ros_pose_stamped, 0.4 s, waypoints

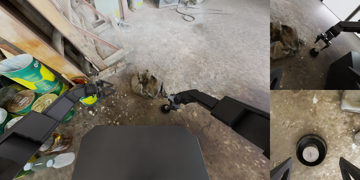R 487 -246 96, 9 31 -95, 95 -31 -1, 74. L 499 159 323, 25 -93 -26, -75 -35 56, 99. Base. Camera 217 26 785, 50 0 -86, 0 -100 0
right_pose: {position: {x: 0.4868, y: -0.2459, z: 0.0956}, orientation: {x: -0.799, y: -0.578, z: -0.130, w: 0.102}}
right_gripper: {position: 0.0736}
left_pose: {position: {x: 0.4987, y: 0.1585, z: 0.3235}, orientation: {x: 0.745, y: -0.272, z: 0.349, w: 0.500}}
left_gripper: {position: 0.0992}
base: {forward: 0.0000, left: 0.0000, turn_left: 0.000}

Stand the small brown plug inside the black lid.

right_pose: {position: {x: 0.4941, y: -0.2438, z: 0.1598}, orientation: {x: -0.797, y: -0.579, z: -0.139, w: 0.104}}
right_gripper: {position: 0.0752}
left_pose: {position: {x: 0.4987, y: 0.1584, z: 0.3234}, orientation: {x: 0.743, y: -0.272, z: 0.349, w: 0.502}}
left_gripper: {position: 0.0999}
